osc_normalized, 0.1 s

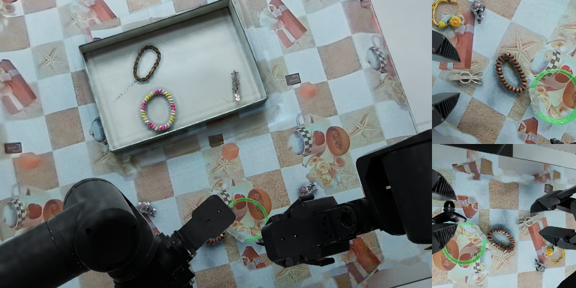R 215 -57 65, -2 47 -88, 100 2 -1, 30. L 226 115 39, 2 -3 -100, -89 -45 0, 40. Camera 196 48 1018, 21 -5 -98, -26 -97 0

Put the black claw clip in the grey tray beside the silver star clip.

[0.071, 0.007, 0.015, -0.001, -0.004, -0.034, 0.61, 0.000, 0.000, 0.000, 0.000, 0.000, 0.000, 0.15]
